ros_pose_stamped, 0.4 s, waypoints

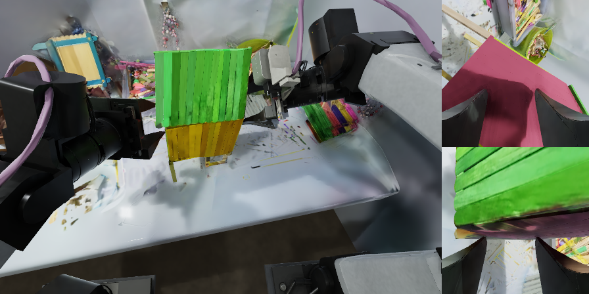R 326 -71 196, 8 93 -37, 94 5 34, 54. L 304 94 199, 75 -25 -62, 63 -1 77, 54. Camera 60 -1 557, 45 -7 -89, -8 -100 3
right_pose: {position: {x: 0.3258, y: -0.0712, z: 0.1956}, orientation: {x: -0.496, y: -0.663, z: -0.477, w: 0.296}}
right_gripper: {position: 0.0543}
left_pose: {position: {x: 0.3045, y: 0.0936, z: 0.1990}, orientation: {x: 0.677, y: 0.592, z: 0.220, w: 0.378}}
left_gripper: {position: 0.0545}

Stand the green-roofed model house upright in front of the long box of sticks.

right_pose: {position: {x: 0.3040, y: -0.0462, z: 0.1960}, orientation: {x: -0.448, y: -0.663, z: -0.498, w: 0.334}}
right_gripper: {position: 0.0544}
left_pose: {position: {x: 0.2918, y: 0.0713, z: 0.1806}, orientation: {x: 0.674, y: 0.565, z: 0.171, w: 0.444}}
left_gripper: {position: 0.0543}
